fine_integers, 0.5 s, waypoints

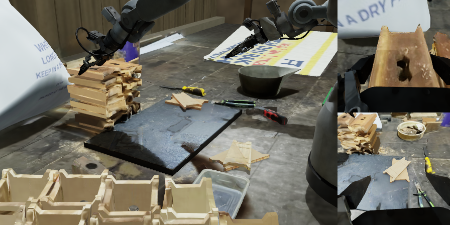R 425 -212 248, 82 11 -56, 14 -99 1, 101. L 822 131 210, 71 9 -70, 11 -99 -1, 92. Camera -52 1023 551, 47 -79 -38, -86 -51 0
42470,-21194,24809,-27199,-2033,-14387,10140,82193,13101,20985,-28434,-1537,-11959,9172

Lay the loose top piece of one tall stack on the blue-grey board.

42470,-21194,24809,-27199,-2033,-14387,10140,82297,12762,23711,-28488,-1499,-12060,8678
